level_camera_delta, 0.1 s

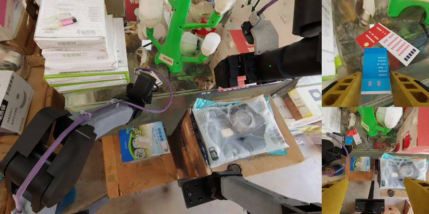R 227 299 238, -12 88 46, 97 0 25, 93. L -16 598 353, 5 67 74, 99 4 -11, 45. Camera 615, 11 91 41, 99 -12 0

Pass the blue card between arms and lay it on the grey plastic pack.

R500500500 L507476512508500496497
